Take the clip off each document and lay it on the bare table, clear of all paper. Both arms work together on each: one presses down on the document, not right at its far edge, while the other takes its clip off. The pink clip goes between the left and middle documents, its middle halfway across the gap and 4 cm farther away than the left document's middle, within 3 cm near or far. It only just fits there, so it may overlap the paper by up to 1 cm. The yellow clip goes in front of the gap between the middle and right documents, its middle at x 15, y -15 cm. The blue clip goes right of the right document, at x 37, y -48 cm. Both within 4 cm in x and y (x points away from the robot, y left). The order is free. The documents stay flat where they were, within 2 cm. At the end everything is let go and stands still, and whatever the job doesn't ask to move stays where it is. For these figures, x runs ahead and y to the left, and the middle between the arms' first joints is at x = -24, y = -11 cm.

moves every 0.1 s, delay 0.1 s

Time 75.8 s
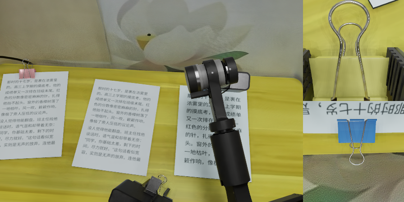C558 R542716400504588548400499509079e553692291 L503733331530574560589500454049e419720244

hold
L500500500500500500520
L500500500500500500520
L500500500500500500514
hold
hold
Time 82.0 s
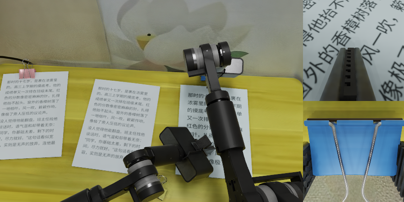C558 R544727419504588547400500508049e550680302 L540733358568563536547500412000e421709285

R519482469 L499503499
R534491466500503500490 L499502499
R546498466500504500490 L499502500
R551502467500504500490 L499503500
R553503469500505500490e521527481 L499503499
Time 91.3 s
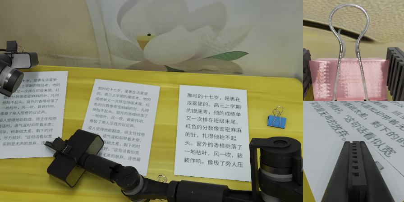C558 R426733361420538547550499586000e564679307 L395728434497574567600499506049e378698305

hold
hold
hold
hold
hold
R500493499 L501494494
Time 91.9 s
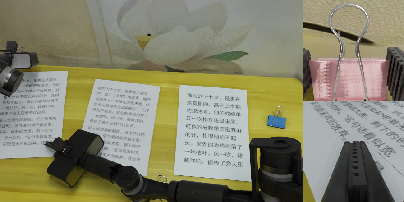C558 R426733361420538547550499586000e564678308 L395728434497574567600499506049e378698304

R500485499 L501488488
R512476498501501500540 L512483478
R523469498501503500540 L522481469500502500490
R541477498500506499540e534471528 L538489466500503500490
R552483497500509499540e540478523 L549496466500503500490
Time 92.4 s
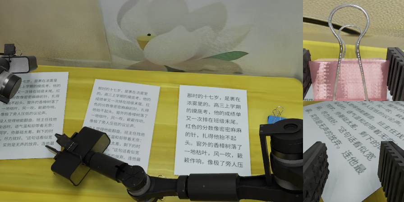C558 R434725360423539550554501584041e571671315 L399720423496574567600500505049e379702300

R551490498501508498531 L555501465500504499490
R545493497500506499513 L555501466500504499490
R532495498500504500500 L555502466499504499490
R522497500 L556501466500504499490
R510499500 L552509468500503499490
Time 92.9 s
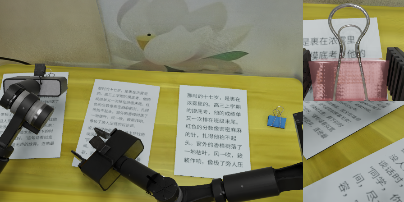C558 R455720357430540558564500577079e588665321 L425720405500574567600501499049e390709290

R502499500 L549517469499503499490
L531525480
L515529490
L504524496e488503494
L501517498e486501499
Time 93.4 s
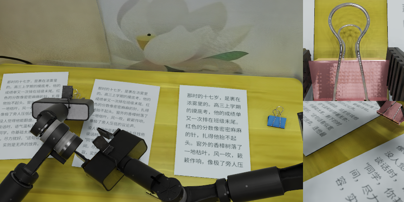C558 R457720357429540558564500577079e589665321 L442730394503575566600499496049e398714281

L498507500
L499502500
hold
hold
hold
L500500500500500500520
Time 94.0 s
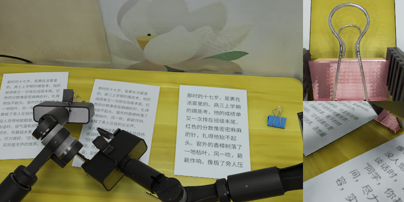C558 R457720357429540558564500577079e589665321 L441733394503575566600500496049e395714281

L500500500501500500520
L500500500500500500514
L501501499
hold
hold
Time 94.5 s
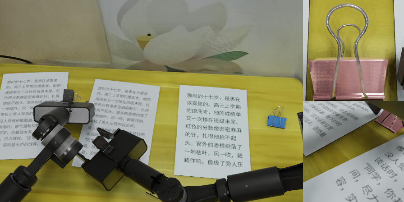C558 R457720357429540558564500577079e589665321 L442733394503575567600500496068e395714281

L500491496500500500512
L499482492500500500512
L501469488
L501460484
L502465487e498496509
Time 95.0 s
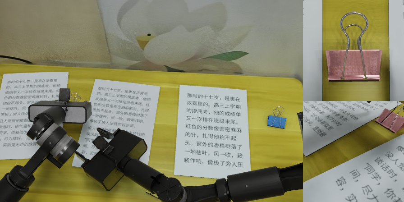C558 R457720357429540558564500577079e589665321 L440724390502575566600500497080e395714282

L502475491e496496509
L501488496
L501496500
hold
hold
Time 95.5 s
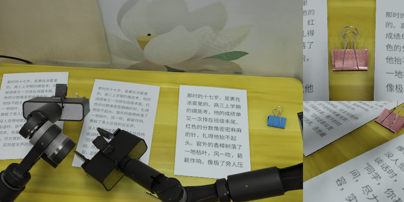C558 R457720357429540558564500577079e589665321 L441715387503574567600499496080e395713285

hold
hold
hold
hold
hold
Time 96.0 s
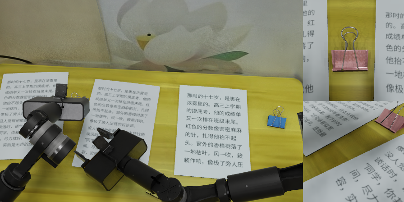C558 R457720357429540558564500577079e589665321 L441715387503574567600500496080e395713285

hold
hold
hold
hold
hold
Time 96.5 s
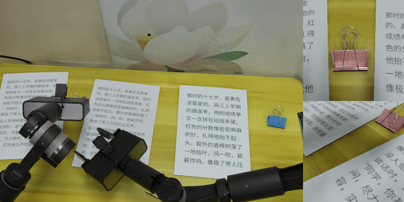C558 R457720357429540558564500577079e589665321 L441715387503574567600500496080e395713285

done
